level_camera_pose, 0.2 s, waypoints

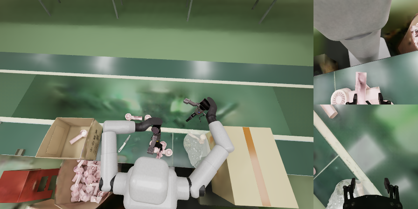R 297 1120 420, -28 96 -6, 67 24 70, 71. L 0 1135 148, -1 86 -51, -96 14 25, 52. Camera 1256, 0 90 45, 100 0 0
R574780355472596494567524570071 L500784287499586449404514525052

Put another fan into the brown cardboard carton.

L502785286497586449405514528052
